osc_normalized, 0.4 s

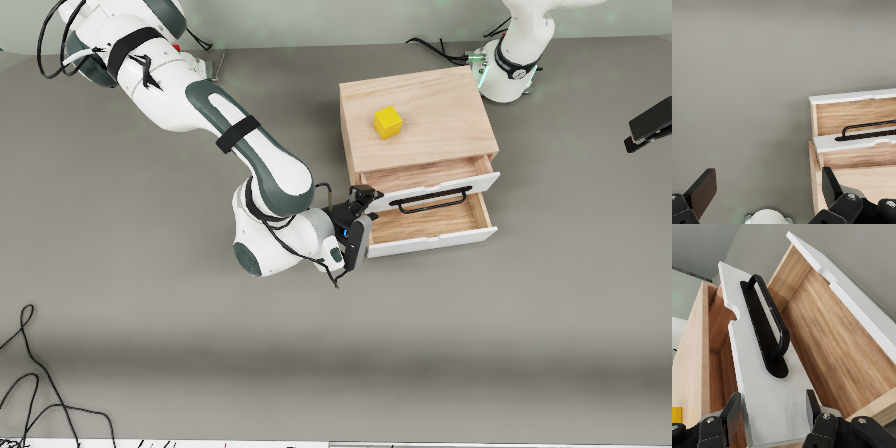R 481 99 173, -50 69 -53, 58 -18 -79, 57. L 525 478 486, -8 2 -100, 5 -100 -3, 89. Camera 797 34 930, -34 -4 -94, 0 100 -4

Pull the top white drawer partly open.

[0.005, -0.008, 0.037, 0.004, -0.005, 0.000, -0.28, 0.000, 0.000, 0.000, 0.000, 0.000, 0.000, -0.99]
